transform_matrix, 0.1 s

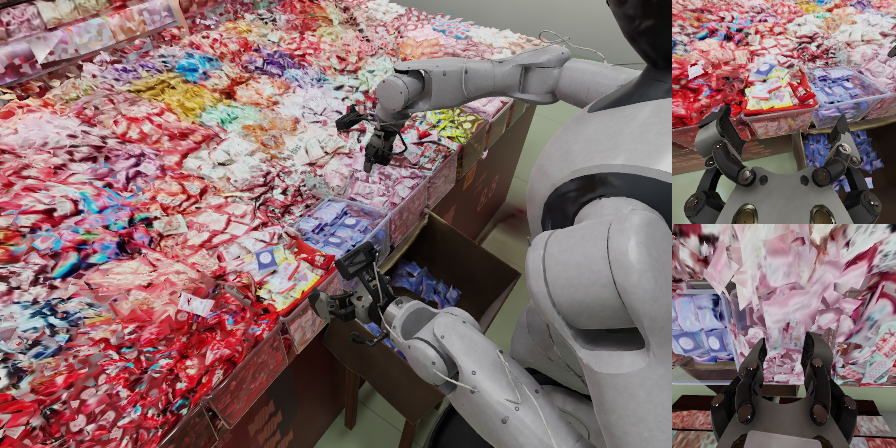R 547 -170 192, 25 1 -97, 0 -100 -1, 49. L 358 232 242, 95 -17 -26, -18 -98 1, 121. Camera 41 650 882, 44 -58 -69, -79 -61 0
right matrix: 0.968 0.001 0.252 0.547 -0.001 -1.000 0.011 -0.170 0.252 -0.011 -0.968 0.192; gripper: 0.049
left matrix: 0.253 -0.178 0.951 0.358 -0.037 -0.984 -0.174 0.232 0.967 0.009 -0.255 0.242; gripper: 0.121

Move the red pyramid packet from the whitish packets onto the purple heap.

right matrix: 0.967 -0.001 0.253 0.547 -0.003 -1.000 0.009 -0.171 0.253 -0.010 -0.967 0.194
